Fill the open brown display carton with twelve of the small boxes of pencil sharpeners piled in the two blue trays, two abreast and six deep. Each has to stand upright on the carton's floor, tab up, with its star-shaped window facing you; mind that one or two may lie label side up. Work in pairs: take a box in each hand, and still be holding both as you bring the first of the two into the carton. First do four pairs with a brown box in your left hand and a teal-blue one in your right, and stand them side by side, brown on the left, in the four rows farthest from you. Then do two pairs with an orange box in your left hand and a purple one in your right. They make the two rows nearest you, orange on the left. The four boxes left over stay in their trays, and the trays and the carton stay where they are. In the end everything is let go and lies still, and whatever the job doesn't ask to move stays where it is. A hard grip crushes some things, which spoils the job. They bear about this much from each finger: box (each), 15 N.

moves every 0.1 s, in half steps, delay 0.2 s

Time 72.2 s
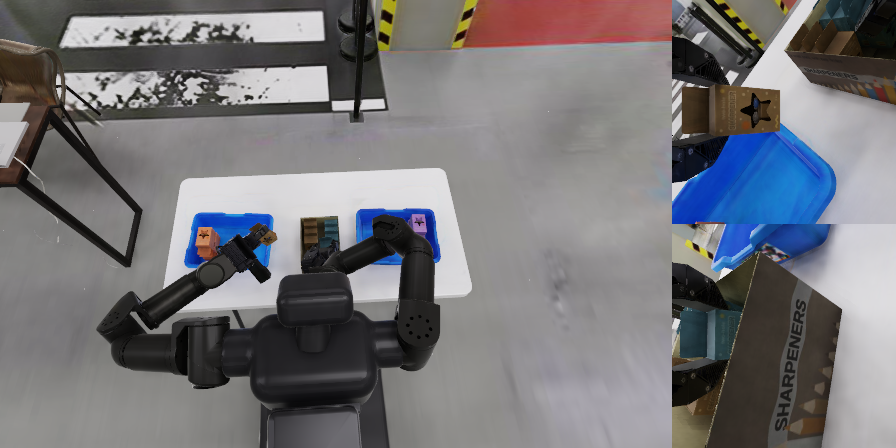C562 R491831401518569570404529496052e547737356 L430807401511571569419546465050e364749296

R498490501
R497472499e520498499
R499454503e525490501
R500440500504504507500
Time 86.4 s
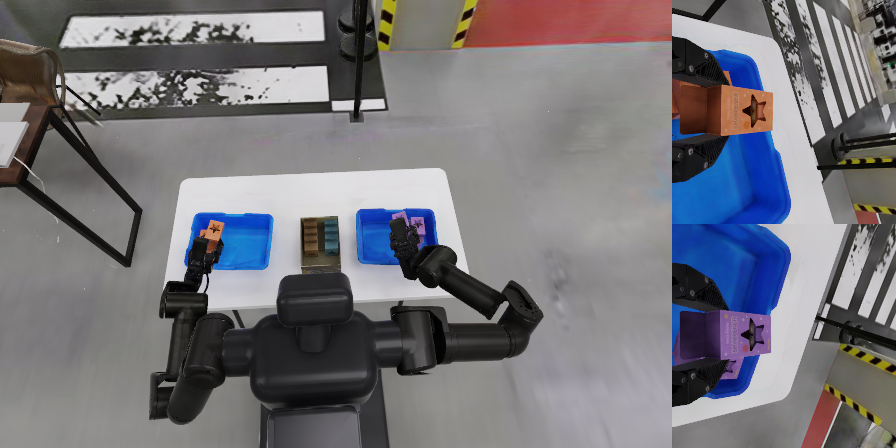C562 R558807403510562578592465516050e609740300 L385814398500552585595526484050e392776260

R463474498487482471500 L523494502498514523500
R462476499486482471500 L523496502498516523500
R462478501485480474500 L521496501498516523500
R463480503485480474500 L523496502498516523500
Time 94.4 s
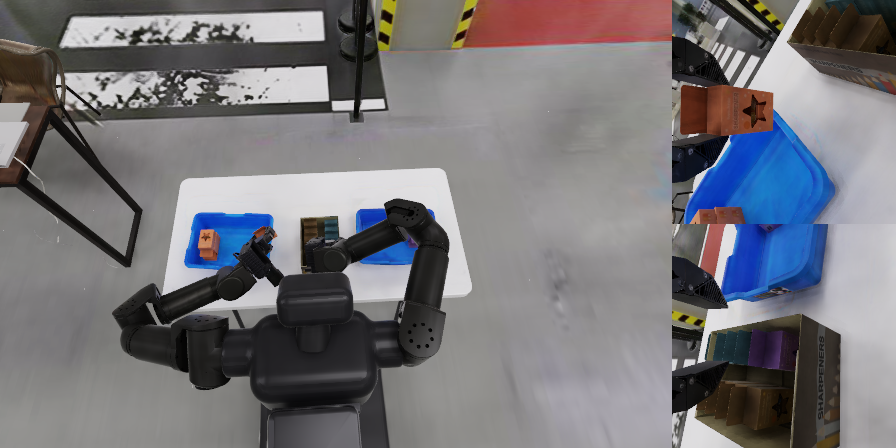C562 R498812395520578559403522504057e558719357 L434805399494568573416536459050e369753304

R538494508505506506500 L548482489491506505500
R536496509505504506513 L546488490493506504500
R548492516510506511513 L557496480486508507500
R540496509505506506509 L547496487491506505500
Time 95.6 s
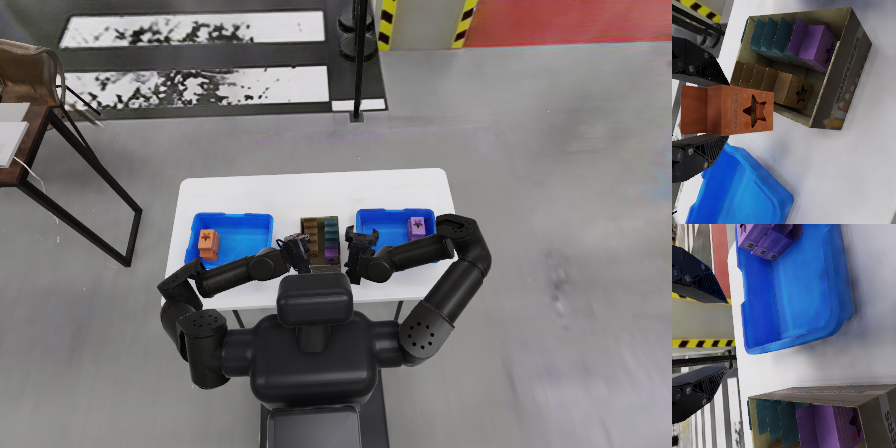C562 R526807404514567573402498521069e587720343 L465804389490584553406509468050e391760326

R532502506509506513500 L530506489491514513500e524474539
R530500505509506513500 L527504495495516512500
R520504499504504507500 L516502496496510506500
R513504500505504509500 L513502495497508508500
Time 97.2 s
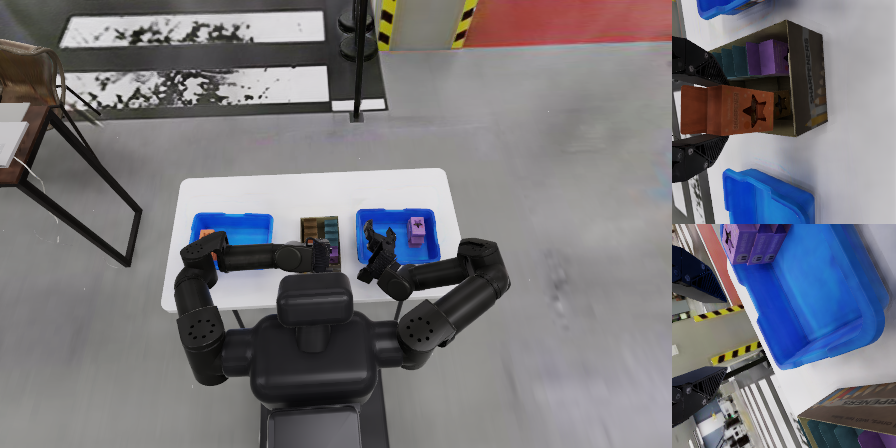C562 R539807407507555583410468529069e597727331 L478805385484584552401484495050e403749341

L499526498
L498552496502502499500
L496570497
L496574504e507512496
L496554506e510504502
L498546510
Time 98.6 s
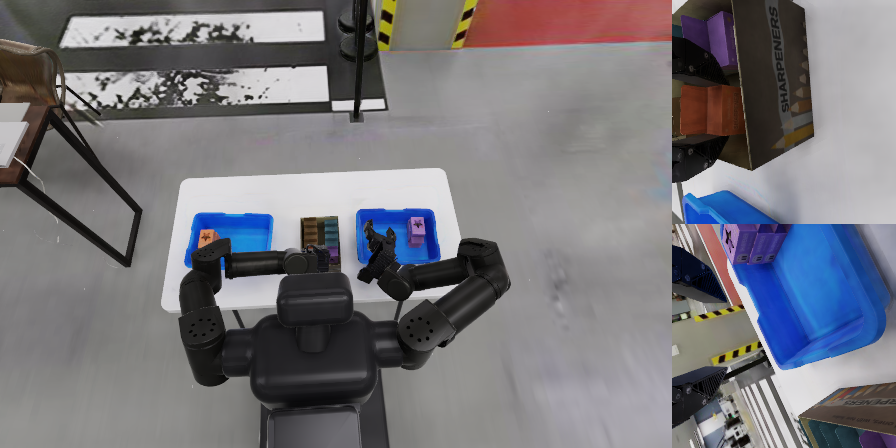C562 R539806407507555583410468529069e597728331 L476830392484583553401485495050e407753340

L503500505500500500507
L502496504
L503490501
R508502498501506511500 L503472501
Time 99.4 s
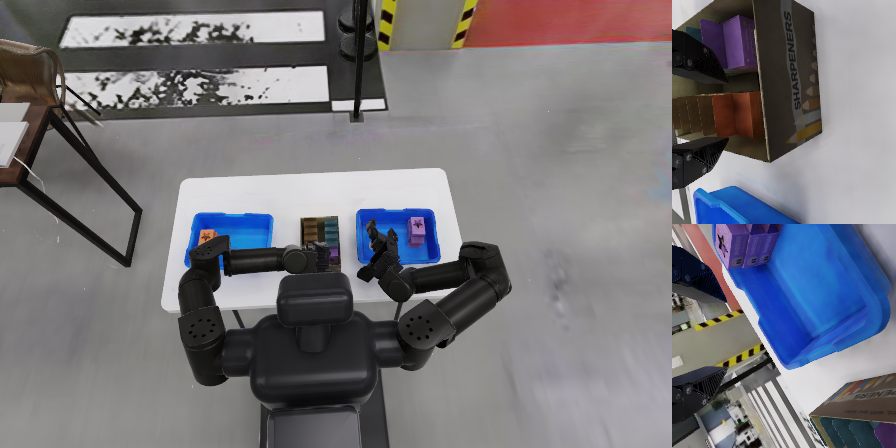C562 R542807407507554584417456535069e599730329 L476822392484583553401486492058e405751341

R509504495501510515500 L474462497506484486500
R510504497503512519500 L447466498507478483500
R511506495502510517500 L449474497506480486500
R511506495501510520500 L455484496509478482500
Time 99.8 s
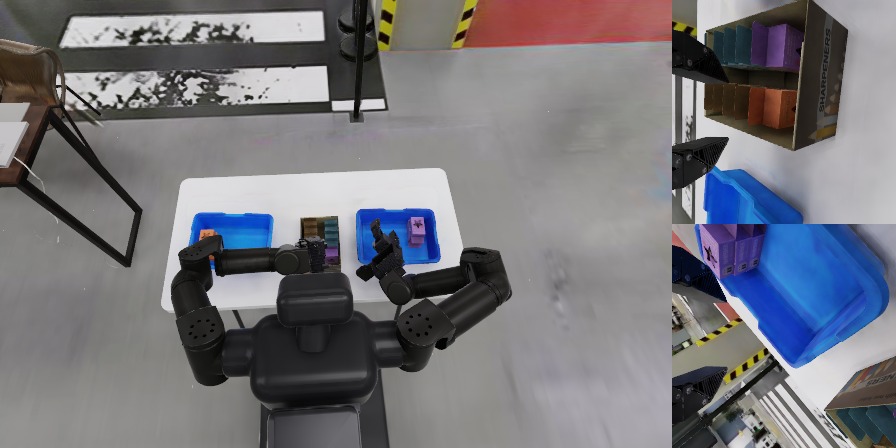C562 R545808407507553584427445541069e600732326 L470813392485582555403498476058e398750338

R515506495502514526500 L453494495511474477500
R517506494503516528500 L445502492508472476512
R517506494503516528500 L447502493508470476512e456508457
R515506495503516528500 L447504493510470475510
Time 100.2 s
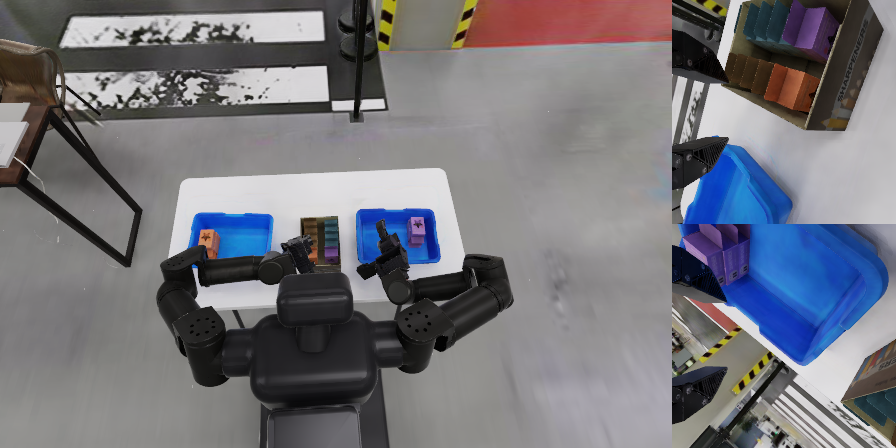C562 R548809406506553585442433546069e602735322 L460811392486580558410514459060e388751330

R515504495503516528500e511522463 L447506493510472475500
R515504495503516528500e511520461 L446508491508472476500
R517506494503516528500 L447506493508472476500
R516504496503516528500 L447506493508472476500
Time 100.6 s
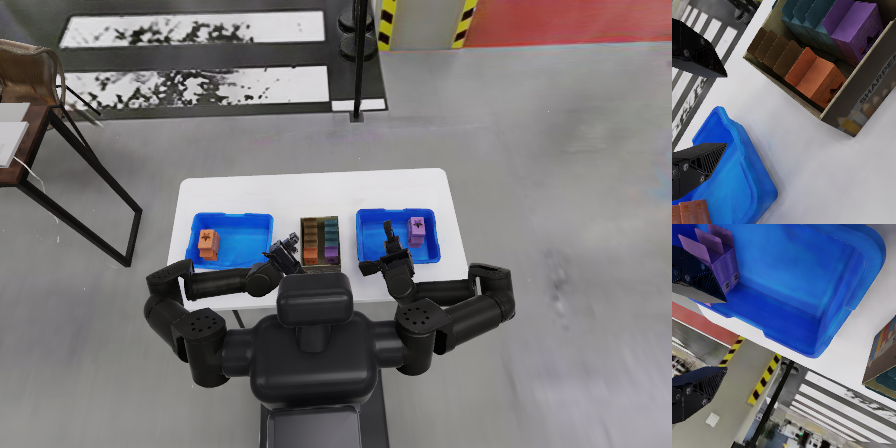C562 R552810405505552586462422550069e604738316 L448811392488578561425533442069e380753321

R514504497503514528500 L445504494509472473500
R514502497506514529500 L445504494509472473500
R516502496506516529500 L445506492507472474500
R516502496503516528500 L447506493507472474500
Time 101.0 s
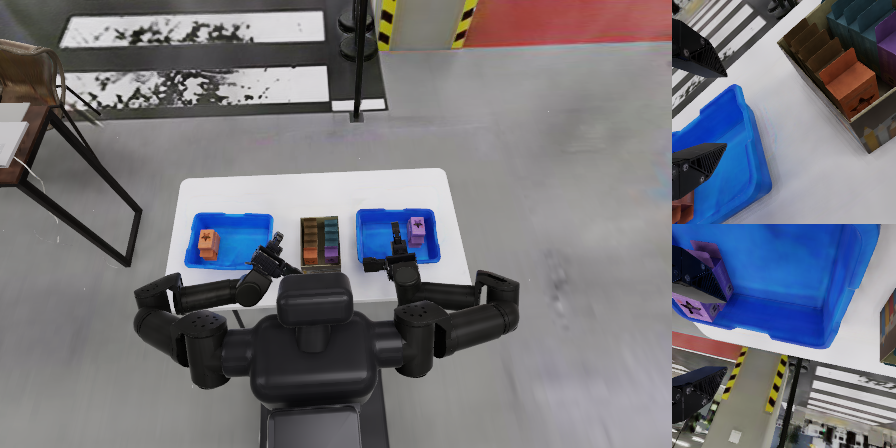C562 R556812404505550586485415550069e606740309 L437812391490576564447550432069e374754312

R515502499503514528500 L445506494507472474500
R516502501503514528500 L445506494507472474500
R520504499503514528500 L445504494507472474500
R520502499505514527500 L445504494506472472500e483500448
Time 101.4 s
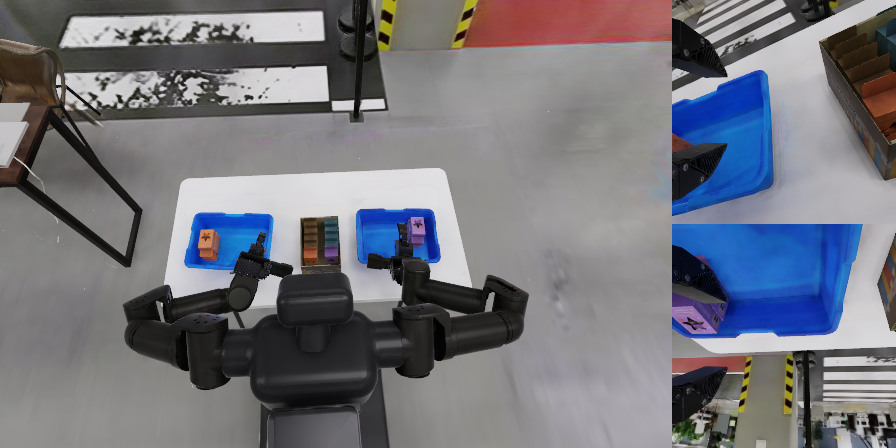C562 R559813404504549587508413549069e608739304 L426813391491574566473562427069e369754303

R521504498503516528500 L445502494506472472500e483498444
R519504497503514528500 L444502495509472473500
R521504498505514527500 L444502495509474473500
R523508497503514528500 L443504493506474472500
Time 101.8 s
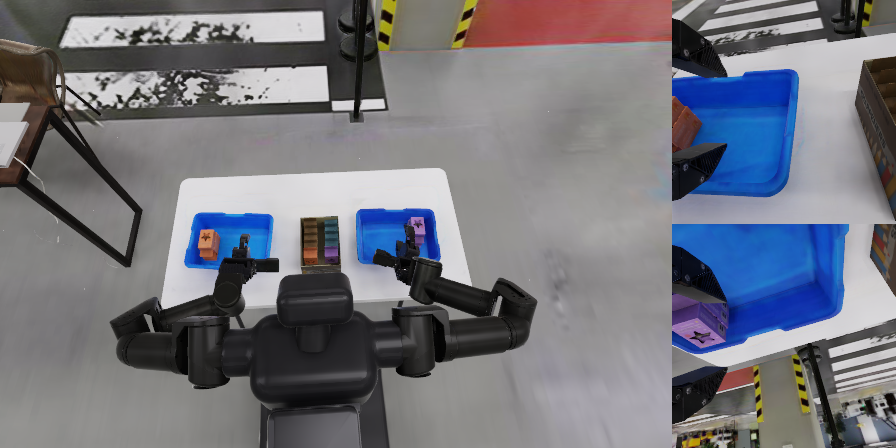C562 R563813403503548588532416544069e610736300 L415814390493572569501569428069e366753292

R521508496503514528500 L442500496506472472500
R521506498503514528500 L442500496508472471500
R519508497501514529500 L442500496508474471500
R521506498502514526500 L439504495505474470500
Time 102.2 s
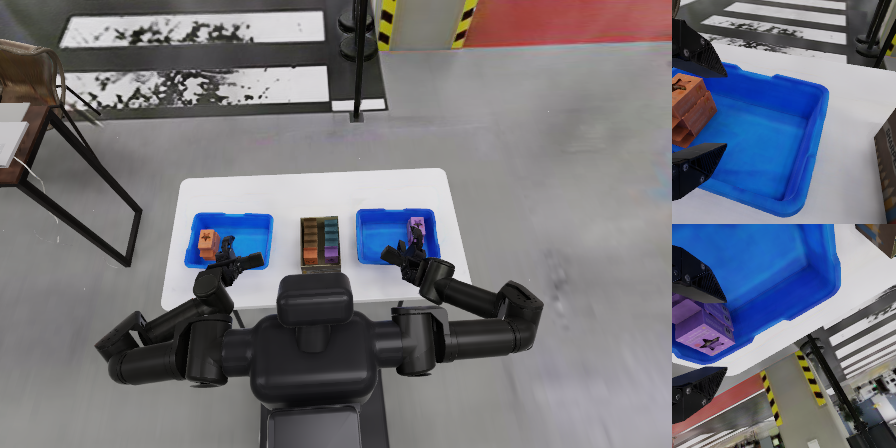C562 R566815402502546589553424538069e612733298 L404814390494570571530570435069e364752280

R521508496503514528500 L437504496506472472500
R521510496503514528500 L436504497506472472500
R521510496502514526500 L439506495507474470500
R518510495503514528500 L440504497507474470500
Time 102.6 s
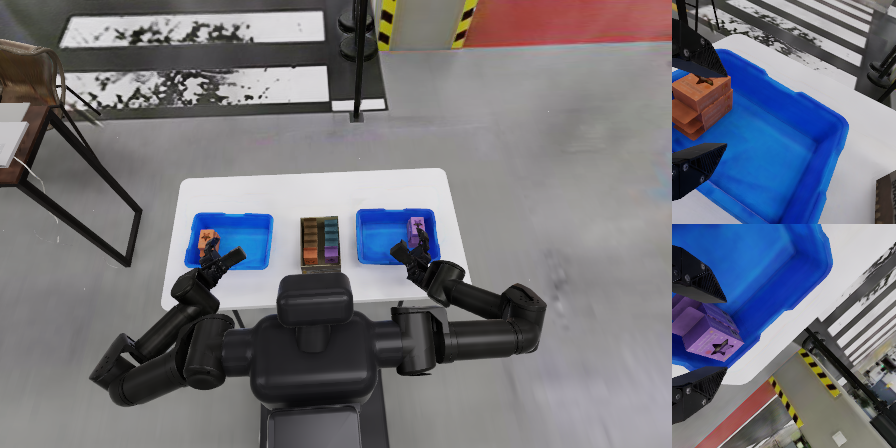C562 R571816402502545589571437530069e612731296 L393815389496568573556562445069e367755268

R520512495501512529500 L445506494505474470500
R521514492501512529500 L453504497505474470500
R520512495503514528500 L459506498505474470500
R517516494501514529500 L462508499507474470500
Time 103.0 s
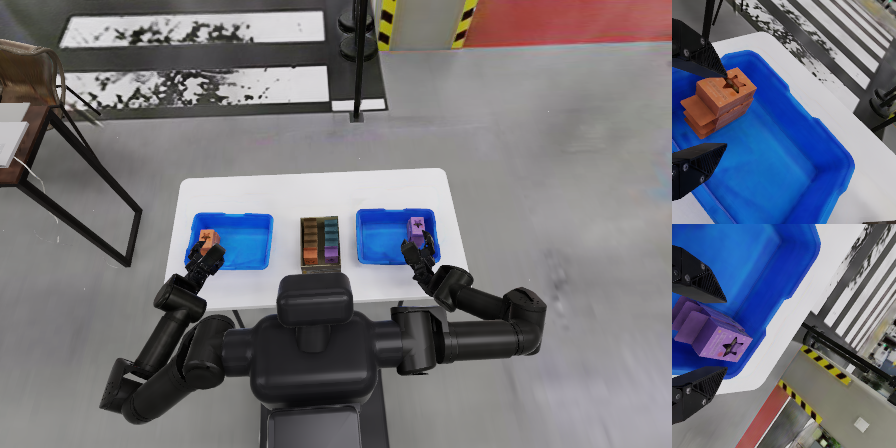C562 R574817402501543590586453521069e613731295 L383817388498566575577549460069e375761259

R512516494501512529500 L466508499507476470500
R507512496501506515500e498514487 L479502499504486482500
R507514496499506516500e495518487 L481502503504486482500
R508510498501510524500 L484504504504482478500
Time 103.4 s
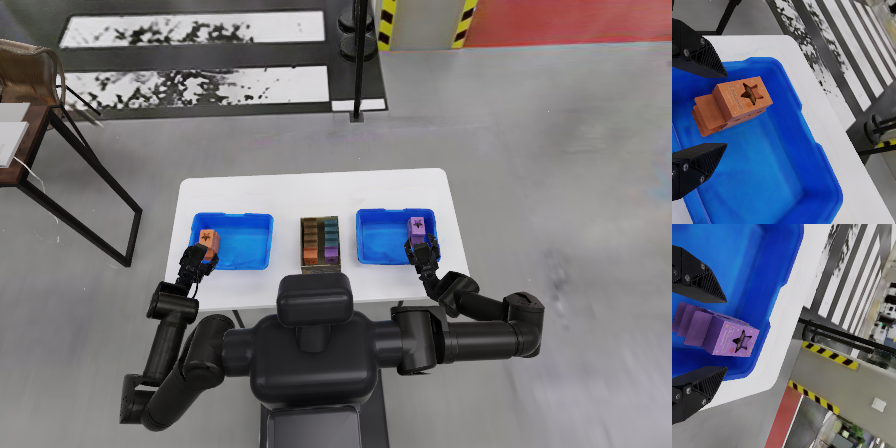C562 R577820401501542591594468514069e612733294 L377819387499563577590534474069e383768256

R508508498502508517500 L484506499503484483500
R504510498502508517500 L487504502504486482500
R504510500502510521500 L487508500504484478500
R504512498501508520500 L489506501503486480500
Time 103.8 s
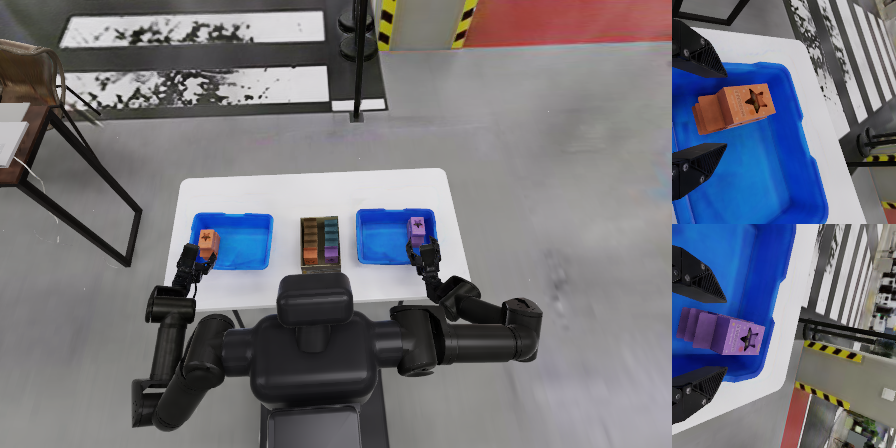C562 R579822400501542591598481508069e612736292 L375820388500562579597521484069e388772255

R502512499502508521500 L492506502504482478500
R500512500502510526500 L494510501503478471500
R500510500502508517500 L493508499502486481500
L492498502502496495500
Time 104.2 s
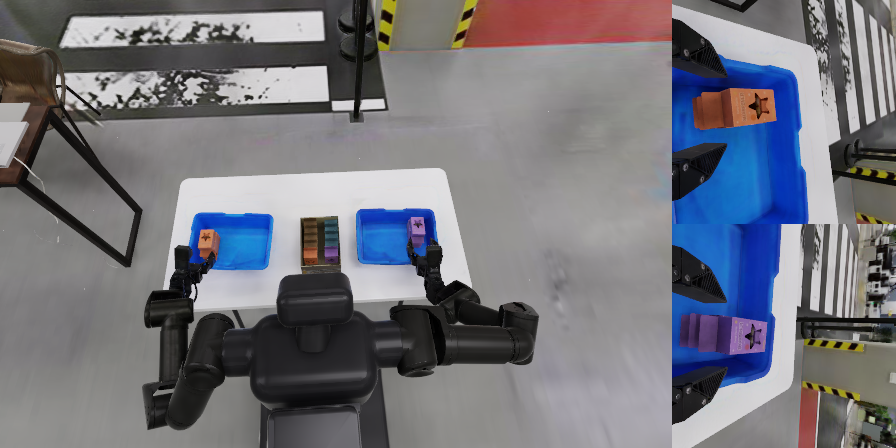C562 R580824400500541591600498501069e610739291 L375823387501560580600502497069e394776256

L496496502
R496496502
R496498502
hold
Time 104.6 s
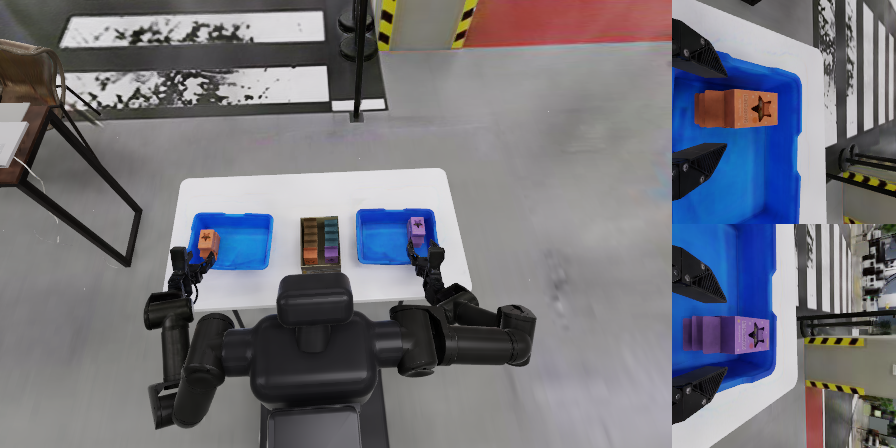C562 R580825400500541591600500499069e610741290 L374823388501559580600500499069e396777257

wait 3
R500512522500500500495 L499512512
R502526544500500500495 L499524525
R503528555500500500493 L500532531500500500495
R506528555502500499494 L500530531501498502495
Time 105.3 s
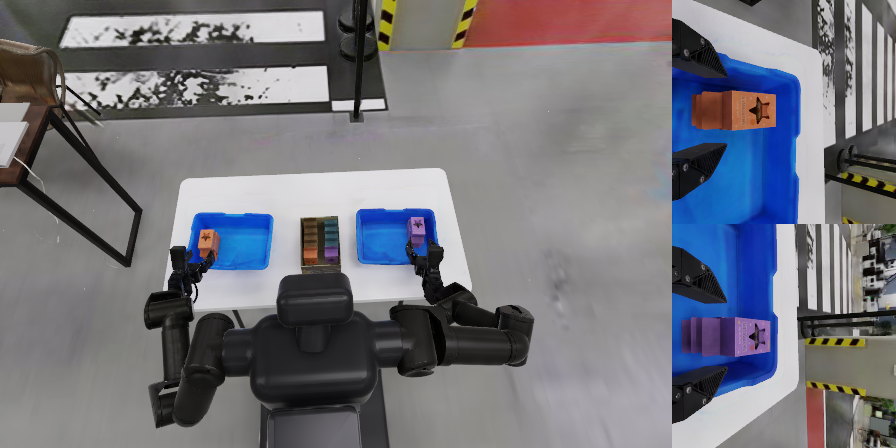C562 R579828404500541591600501500066e608745291 L374825390501559581600499499069e396778259

R505514536502500499495 L500530531501498502493
R505502513 L503530532500500500493
R502498504500500500493 L503520519497500499493
R501500502500500500495 L503506505500500500493
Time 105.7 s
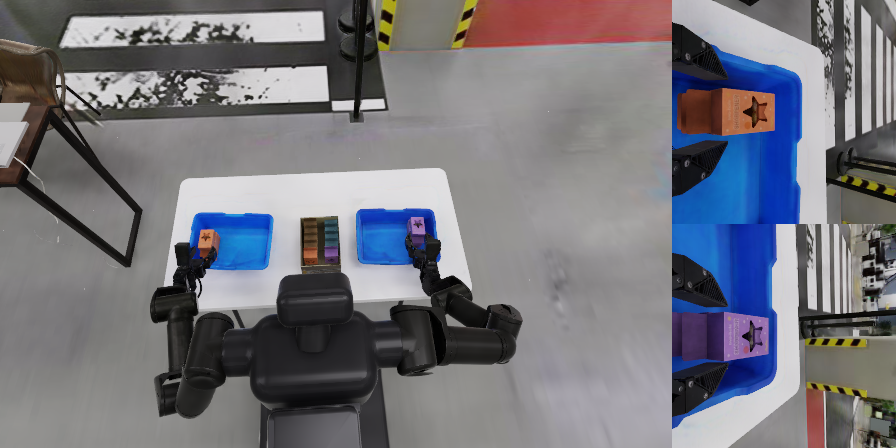C562 R580832411500541591600500500060e604751293 L373831397500558581600500500063e397780264

R501500502500500500493 L500502500500500500493
R501498502500500500493 L499504498498500501493
R498498501500500500493 L501504497498500501493
R498500501500500500493 L502502499500500500493
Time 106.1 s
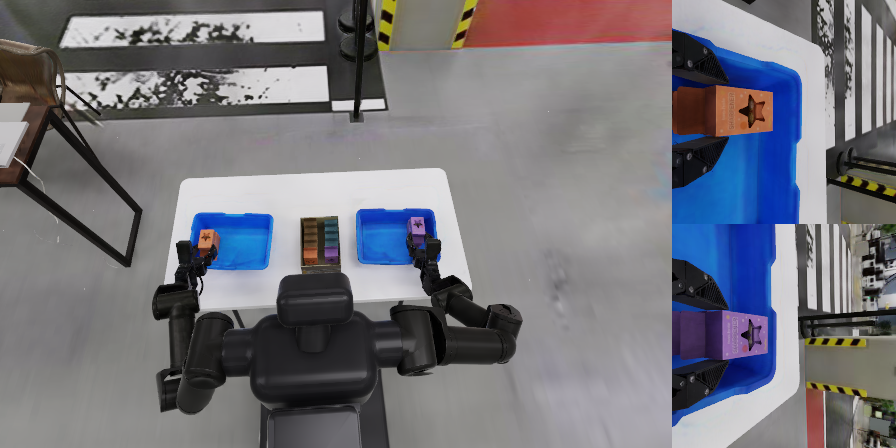C562 R580832411500541591600501500052e604751293 L373831397500559581600500500054e397780266

R500500500500500500493 L502502499500502500493
R500500500500500500495 L500502500500502500493
R500500500500500500495 L499502498498500501495
R500500500500500500506 L499500498500500500495
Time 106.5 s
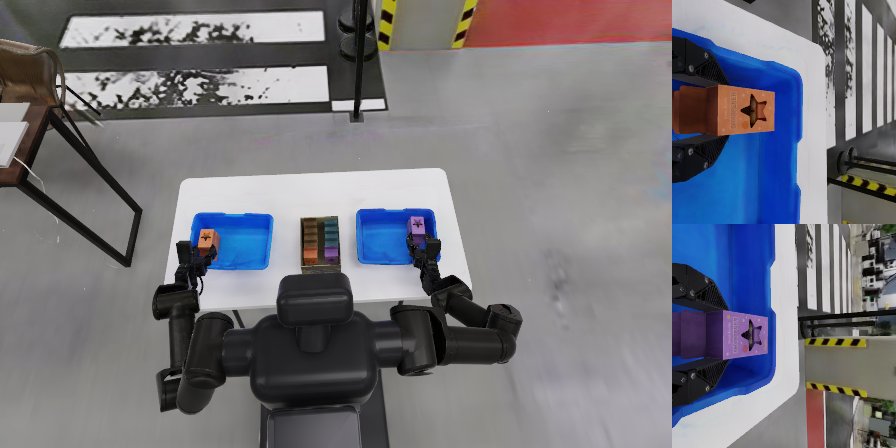C562 R580832411500541591600501500050e605751293 L373831398500559581600500500050e397780266

R500480500 L500480500500500500506
R500460500 L500460500
R477444494494496483500 L527444504501506511500
R452442484485494470500 L553442507501514520500
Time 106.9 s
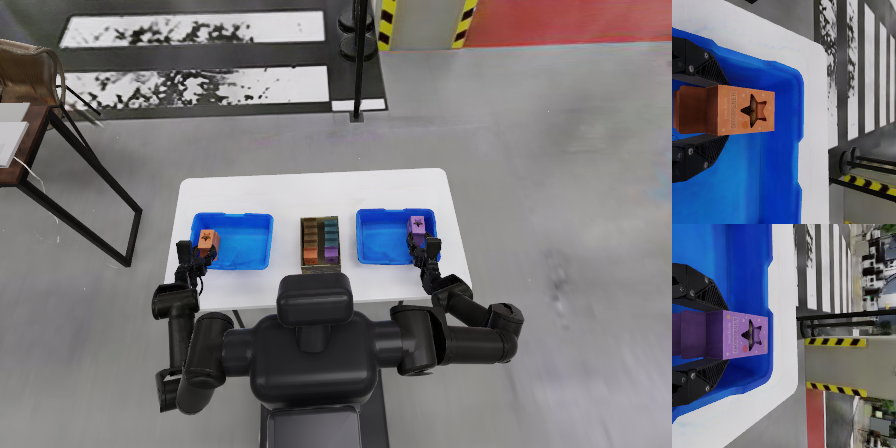C562 R580827411500540592600501499050e606747294 L374829397500560580600500500050e396780266

R433438487486490473500 L572456506501516520500
R433446487490490476500 L570468505500514518500
R443458489492492479500 L563478504498512514500
R441458490490490480500 L538482505499512516500
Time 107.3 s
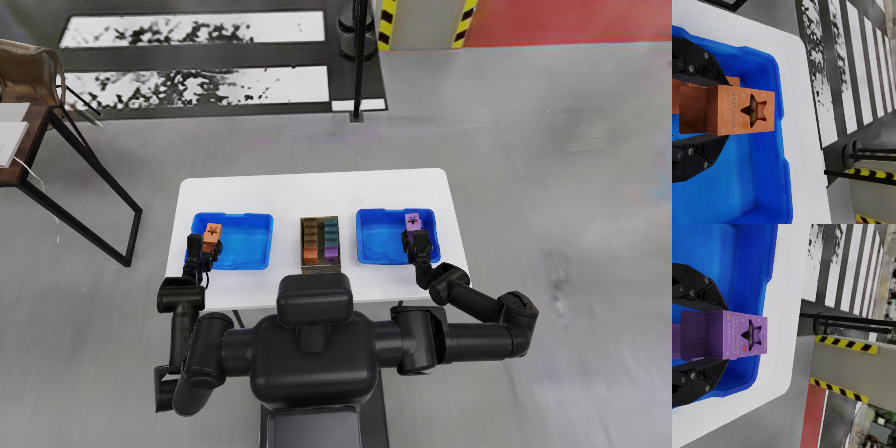C562 R571818407507550586598479505050e610738296 L386819398499559580599514491050e394779265

R440458488486490476500 L522488504500514518500
R450460494491492482500 L513494503498512514500
R459466498490488480500 L514496502499512516500
R468478494484486472500 L517494503499516521500
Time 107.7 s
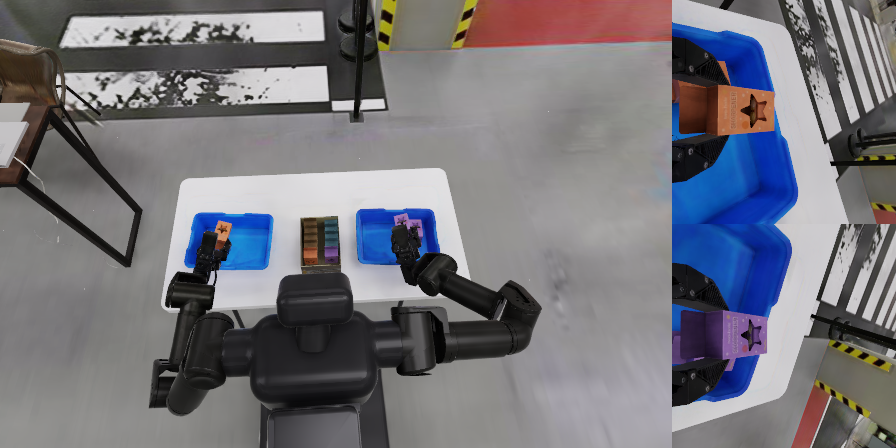C562 R560811404510556582593465513050e610737300 L391817399499560580595525482050e391777266

R462470499484484472500 L521492501497518521500
R462470499484484472500 L521492501497518521500
R464468500485482474500 L521492503500518522500
R462470501483480475500 L521494503500518522500
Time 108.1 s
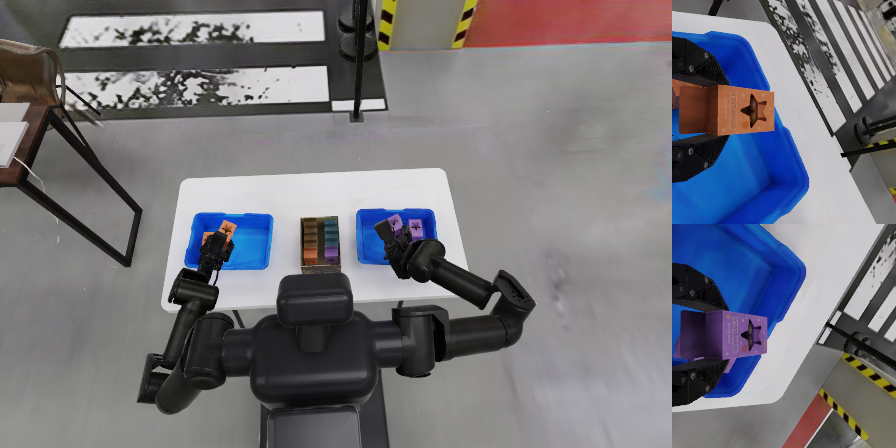C562 R554808401515565574581449529050e606741308 L394816399499561579588539471050e385773267

R464474500483480475500e456526563 L521492503497518521500
R464474500483480475500e454516568 L520490503497516521500
R466478499483478475500 L520490503500518522500
R464480500483476475500 L521494501500518522500e464468523
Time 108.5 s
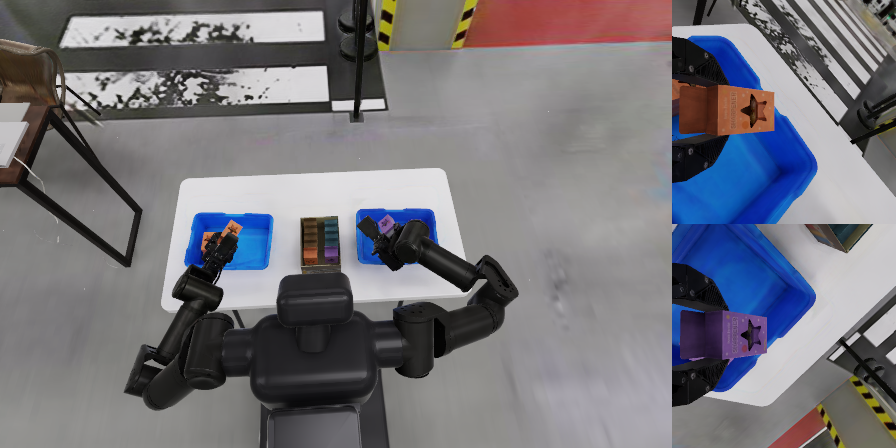C562 R547804399518573566564440548050e598745321 L398815399498562578576552461050e378768270

R464484496482476478500 L521494501498518523500
R465486497482476478500e468432574 L521492503497518521500
R470486499483474475500 L521492503497518521500
R470486497486472476500 L519492502497518521500
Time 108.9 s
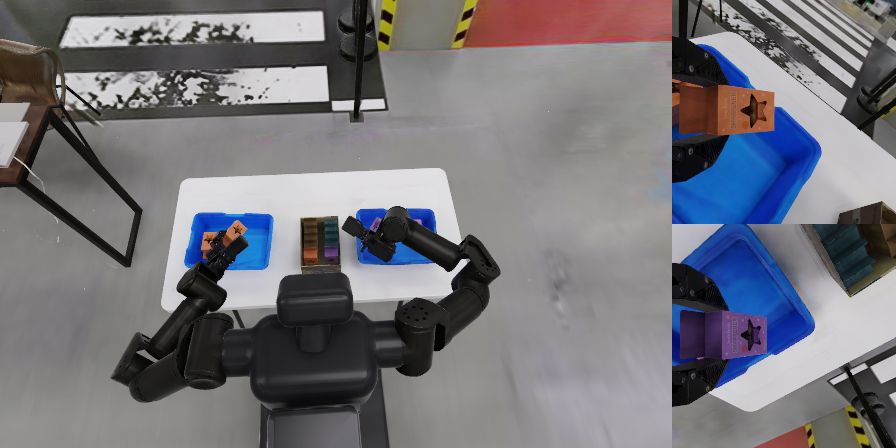C562 R539801397519579558544440567050e589739335 L402814399498562578561563451050e372763275

R470488495486472476500 L521492503497518521500
R470490493484472477500 L520492503500518522500
R470490497486470478500 L521492503500518522500
R470490497486468478500 L521494501497518521500
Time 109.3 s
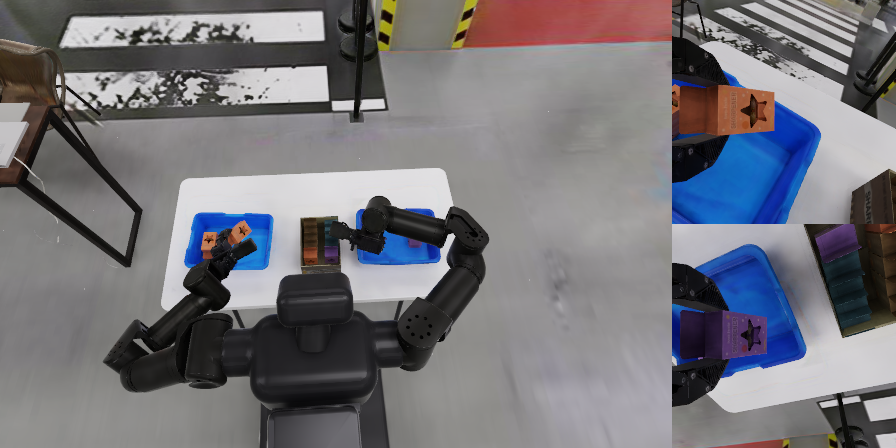C562 R532800395520583552520445581050e580722347 L405813400497563578543571444050e368758281

R467494492485468479500e441420530 L521492503497518521500
R467494492487468479500 L517490503497518521500
R467496492488466481500 L519492502497518521500
R467502488486466482500 L517492503500518522500
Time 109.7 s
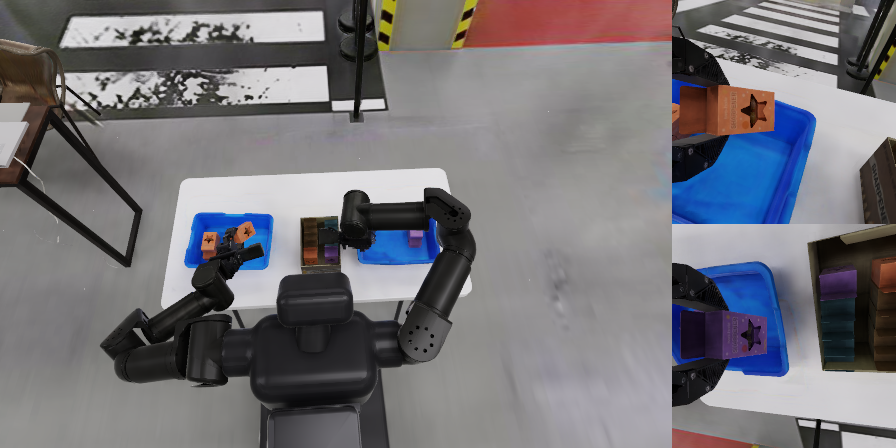C562 R525799394521586547493453588050e568707354 L409812400497564576524575438050e365754287

R466504486486466482500e438426507 L520492503499518521500
R467504488488466481500e428414500 L519494502497518521500
R476500497490466480500 L517492503497518521500
R475504495489466483500 L517494503497518521500
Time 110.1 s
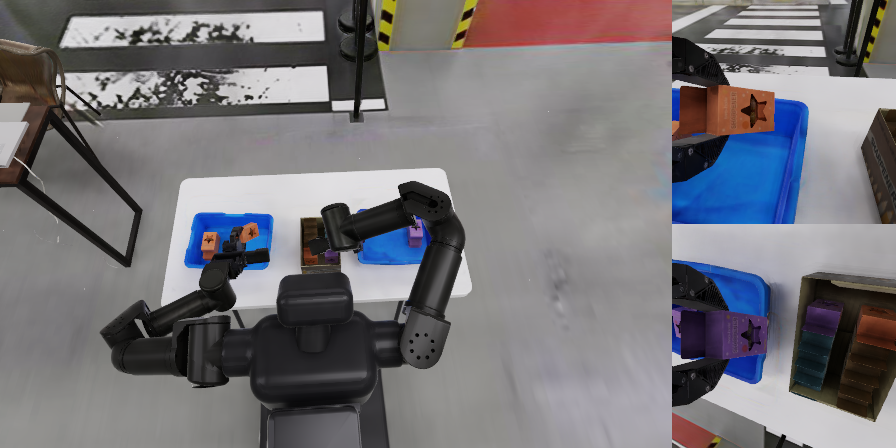C562 R516800391520588543466465587050e557696356 L413810400497565576503576435050e364751292

R473506491491466482500 L515494504500518522500
R472508489491466482500 L515494504497518521500
R470508490489466483500 L514496502497518521500
R471506492490466485500 L513490504499518521500
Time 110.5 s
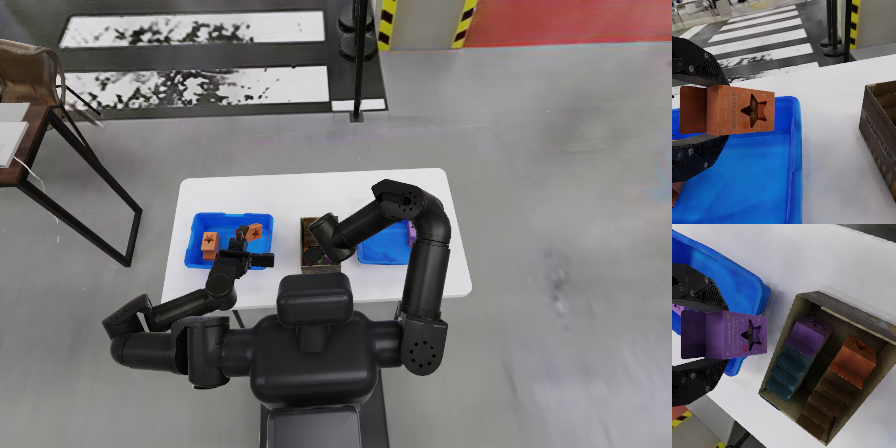C562 R509802389520589541441477578050e544685354 L417810400497566575482573434050e364749296

R470506493492464484500e477494498 L514496502497518521500
R471506492492466484500e485504501 L513492504498518523500
R470514481488466486500 L515494504497518521500
R470512486490464485500 L516492505498518519500
